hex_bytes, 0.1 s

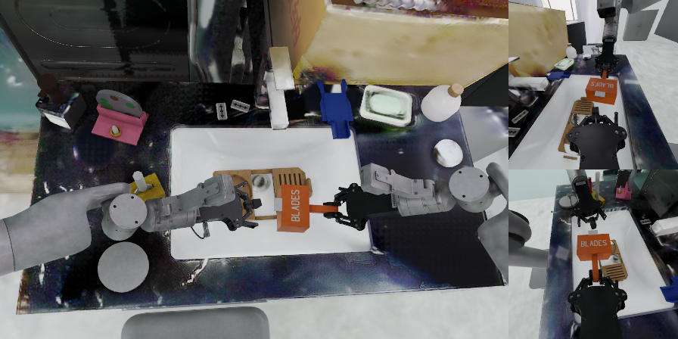R 255 783 213, -76 65 1, 3 1 100, 14. L 101 783 220, 91 35 23, 24 1 -97, 0. Camera 1012, 12 93 35, 99 -13 0

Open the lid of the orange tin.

800800800800800800FFF82681585E800800800FFF
